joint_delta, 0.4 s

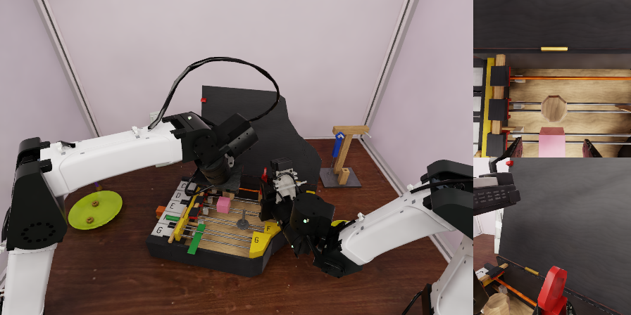R joints 63 98 35 64 43 0, 295 -85 187, 94 33 1, 33 -94 -1, 18. L joints -59 118 114 -63 -21 -40, 302 19 174, 48 -12 -87, -25 -97 0, 50. Camera -163 -8 630, 78 -1 -62, -2 -100 -1

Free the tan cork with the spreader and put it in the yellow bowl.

R501516484501501502482 L500500500500500500501
